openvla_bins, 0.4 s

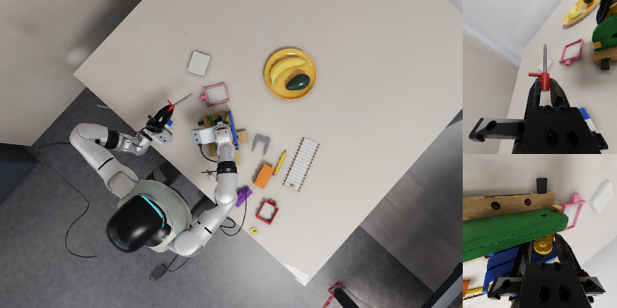R -39 -117 1274, -8 -38 92, -20 -90 -39, 39. L -218 -160 1225, 59 -78 22, 43 53 73, 16. Camera 1327, 0 -4 -100

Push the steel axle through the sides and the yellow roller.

128 128 128 128 128 128 0 133 158 145 151 108 153 0
